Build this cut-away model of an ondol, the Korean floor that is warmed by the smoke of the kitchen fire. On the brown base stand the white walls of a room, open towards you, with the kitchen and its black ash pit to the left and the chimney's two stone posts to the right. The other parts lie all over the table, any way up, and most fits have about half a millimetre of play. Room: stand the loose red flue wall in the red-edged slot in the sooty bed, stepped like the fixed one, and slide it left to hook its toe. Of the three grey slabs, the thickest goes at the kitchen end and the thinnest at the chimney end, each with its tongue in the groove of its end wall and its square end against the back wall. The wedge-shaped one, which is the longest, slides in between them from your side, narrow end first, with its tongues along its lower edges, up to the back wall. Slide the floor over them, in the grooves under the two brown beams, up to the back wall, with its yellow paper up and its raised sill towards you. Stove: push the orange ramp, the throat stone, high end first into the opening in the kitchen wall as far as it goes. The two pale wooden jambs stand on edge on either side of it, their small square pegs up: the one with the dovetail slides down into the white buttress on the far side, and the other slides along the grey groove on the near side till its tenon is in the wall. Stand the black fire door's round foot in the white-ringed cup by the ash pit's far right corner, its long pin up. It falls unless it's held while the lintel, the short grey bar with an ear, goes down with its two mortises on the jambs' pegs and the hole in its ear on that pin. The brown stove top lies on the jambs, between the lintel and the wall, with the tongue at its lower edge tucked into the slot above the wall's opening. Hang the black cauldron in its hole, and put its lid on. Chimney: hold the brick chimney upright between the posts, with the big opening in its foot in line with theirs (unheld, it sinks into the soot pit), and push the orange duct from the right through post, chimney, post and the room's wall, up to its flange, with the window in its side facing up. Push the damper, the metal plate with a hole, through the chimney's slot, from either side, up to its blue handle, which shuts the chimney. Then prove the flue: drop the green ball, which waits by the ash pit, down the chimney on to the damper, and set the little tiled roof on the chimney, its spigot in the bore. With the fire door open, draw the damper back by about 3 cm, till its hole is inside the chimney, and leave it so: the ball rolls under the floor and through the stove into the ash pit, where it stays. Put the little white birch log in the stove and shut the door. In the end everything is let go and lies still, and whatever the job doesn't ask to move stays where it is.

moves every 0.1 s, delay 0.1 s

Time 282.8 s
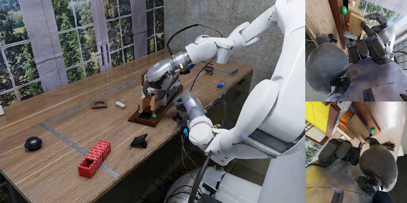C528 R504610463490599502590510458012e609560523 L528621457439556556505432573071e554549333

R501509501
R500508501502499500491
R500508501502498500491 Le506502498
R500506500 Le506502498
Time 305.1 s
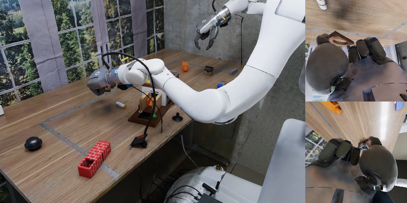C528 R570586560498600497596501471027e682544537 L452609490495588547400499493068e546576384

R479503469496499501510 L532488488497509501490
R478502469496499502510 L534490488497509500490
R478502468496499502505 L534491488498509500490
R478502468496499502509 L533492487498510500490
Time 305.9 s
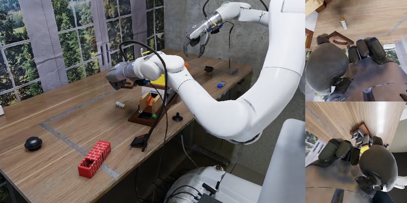C528 R553588537494599486596502472049e676552536 L479602480507591540402498519068e552572361

R478501468496499502500 L535497488498510500490
R478501468496499502509 L534501489497510500490
R477502468496499502508 L533505490497510500490
R478501468496499502500 L533506491497510500490
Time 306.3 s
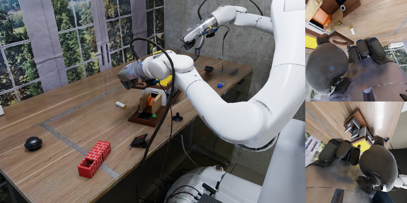C528 R544588525492598481596503473059e671557535 L492602477512593536406499534068e554569353

R478501468496499502508 L525512494498506500490
R478501468496499502508 L517518498499503500490
R478502468496499502500 L515522501
R478501468496499502500 L510516501e509505501
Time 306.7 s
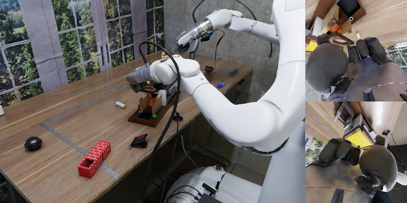C528 R535589513489597477596504473066e664562533 L500607475513593533408499539068e557568349

R478501467496500502500e482510495 L505507501
R478501468496500502500e482509495 L501502500
R479502467496499502500
R479502468496499502500
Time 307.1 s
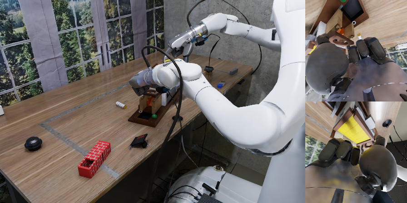C528 R527590501486595472596506473066e657567531 L501609475514593533408500540068e559568349

R480502471496499501500
R487501481
R489501485
R489502487
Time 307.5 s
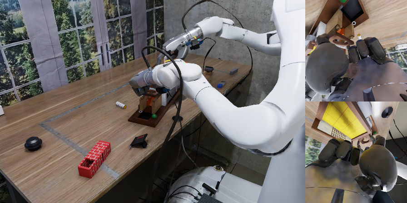C528 R521590493485594469596506474066e650570528 L501609475514593533408500539068e559568349

R491502485
R492502488
R494502491
R495502493
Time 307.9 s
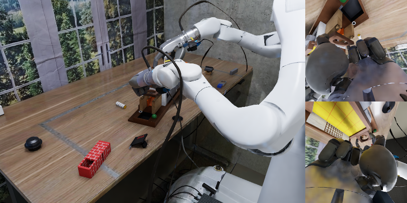C528 R517590488485594469596506474066e647572526 L501609475514593533408500539068e559569349

R495502494
R496502494
R496502494
R496502494
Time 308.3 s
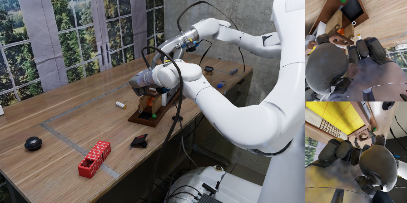C528 R515590485485594469596506474066e645572525 L501609475514593533408500539068e559569349

R497502497
R499502499
hold
hold
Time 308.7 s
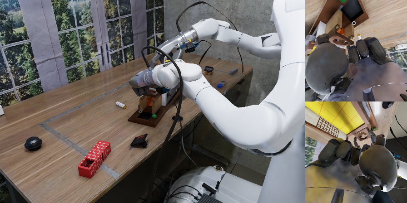C528 R515590484486594469596506474066e644572525 L501609475514593533408500539068e559569349

hold
L500502502500501501490
L501505503
L502505503
L502505503501500501490
L501505504
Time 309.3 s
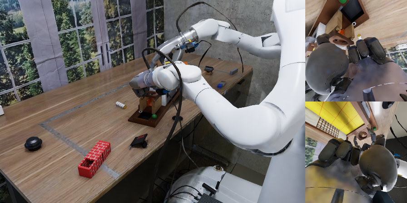C528 R515591484486594469596506474066e644572524 L501610476512593534408498540068e559569349

L503506503
L503503502
hold
hold
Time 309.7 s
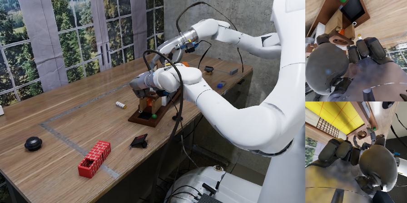C528 R515591484486594469596506474066e644572524 L501611477512593534408497540068e560569350

hold
L502500502
L502499503501501500490
L502500503502501500490
L502501503502500499490
L502502502502500498490
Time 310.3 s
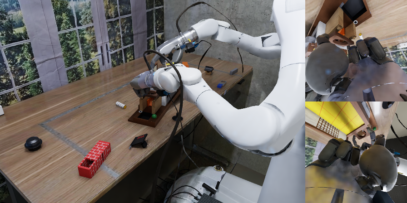C528 R515591484486594469596506474066e644572524 L502611478512593536409497540068e560570350

L502501502
hold
hold
hold
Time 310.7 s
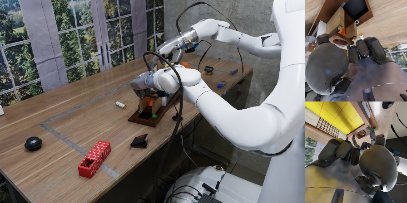C528 R515591484486594469596506474066e644572524 L502611478513592537409497540068e560570350

hold
L501501500502500499490
L501501500503500499490
L501502500503500499490
L501502500503500498490
L501502500503500498490
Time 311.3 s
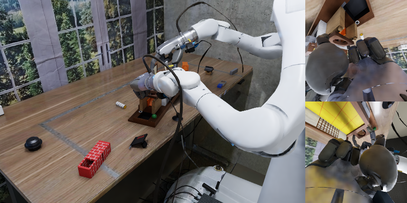C528 R515591484486594469596506474066e644572524 L502612478515590541408497540068e562570350

L501502500503500498490
L501502500503500498490
L501502500503500499490
L501502501503500499490
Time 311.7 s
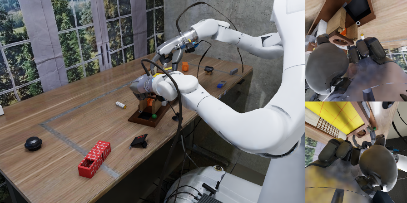C528 R515591484486594469596506474066e644572524 L502613478517588545408497540068e563570349

L502503502503500498490
L502502502
L502501502
L502501502
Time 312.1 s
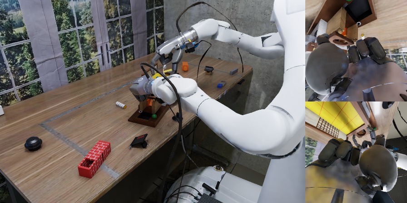C528 R515591484486594469596506474066e644572524 L502613478518587547408497539068e564571349

L502501502
L502501502
L502501502
L502501502
L502501502
L502501502
L502501502
L502501502
L502501502
L502501502
L501501501
L500500500500501500490
L500500500500501500521
L500500501500500500521
L500500501499500500512
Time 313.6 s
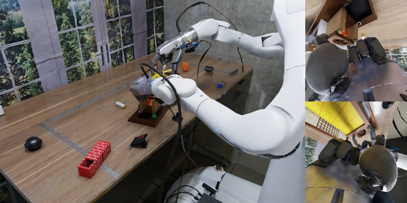C528 R515591484486594469596506474066e644572524 L502613478518586547408498540082e563571349

hold
hold
hold
hold
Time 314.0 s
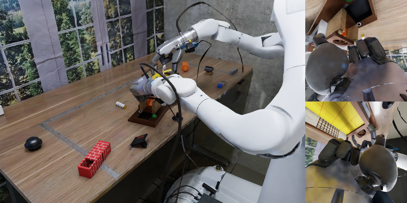C528 R515591484486594469596506474066e646573524 L502613479518587546408498540083e563571349

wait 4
R511499510499505499500 L500498499
R522499521499510498500 L499497498
R529501526500512498500 L498496497
R519501515501507499500 L499498497
R519501514500507498500 L499495496
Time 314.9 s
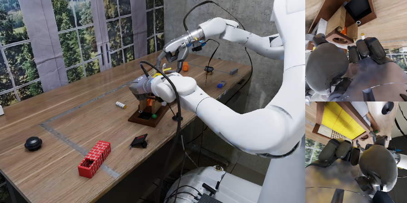C528 R523591492483594470592504461066e655573524 L502612478518587546408497540083e563570349

R524499521500510497500 L499493495
R529500526501512497500 L497491494
R519499515501507498500 L498495495
R519500514500507498500 L498493494
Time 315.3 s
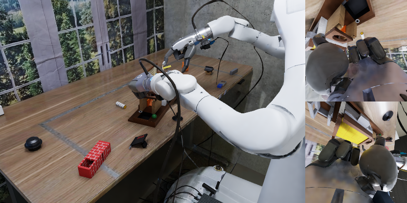C528 R531590500483595473586501450066e664572522 L501609477518587546408497540083e563569348

R523500521500510498500 L498489493
R529501526500512497500 L496486492
R519501515500507498500 L497491494
R519501515501507498505 L498492492499504503500
